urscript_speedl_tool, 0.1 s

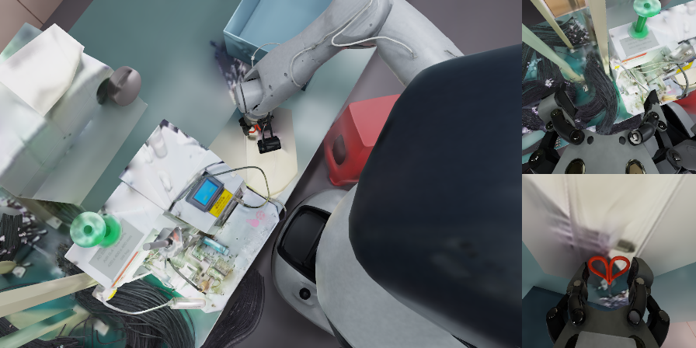R -15 968 342, 0 100 0, -96 0 -27, 71. L -303 602 -255, -50 57 65, 80 1 60, 121. Camera 975, 0 98 18, 100 0 0

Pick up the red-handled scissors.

speedl(in_tool([0.001, -0.004, 0.000, 0.00, 0.00, 0.00]), a=5) # right
rq_move(117) # right
speedl(in_tool([0.000, 0.000, 0.000, 0.00, 0.00, 0.00]), a=5) # left
rq_move(0) # left
